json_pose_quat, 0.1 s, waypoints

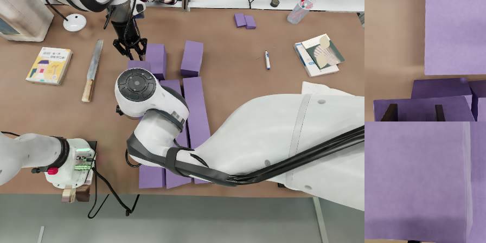R 159 214 142, 16 32 -93, -1 -95 -33, 0. L 419 225 163, -20 -4 -98, 4 -100 3, 39. Camera -29 15 695, 28 -1 -96, 1 -100 1
{"right": {"position": [0.159, 0.214, 0.142], "rotation": [0.164, -0.983, 0.016, -0.076], "gripper": 0.000}, "left": {"position": [0.419, 0.225, 0.163], "rotation": [0.017, 0.995, 0.018, -0.099], "gripper": 0.039}}

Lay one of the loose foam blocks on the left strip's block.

{"right": {"position": [0.248, 0.199, 0.149], "rotation": [0.176, -0.981, 0.021, -0.074]}, "left": {"position": [0.485, 0.211, 0.149], "rotation": [-0.001, 0.992, -0.002, -0.129], "gripper": 0.040}}
